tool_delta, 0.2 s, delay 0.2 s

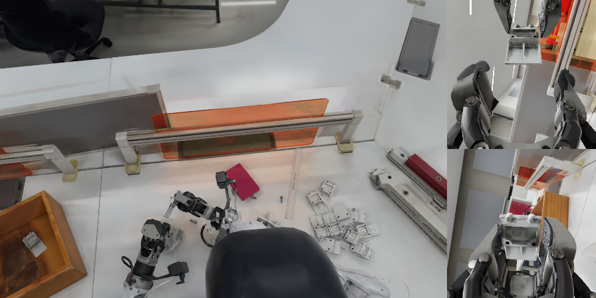R -149 967 390, -88 -2 48, 10 97 24, 44. L -200 990 317, 34 -27 90, 18 96 21, 70. Camera 1257, -2 87 50, 100 2 0

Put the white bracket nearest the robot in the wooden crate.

R500500500500500500456 L504501529500500500501
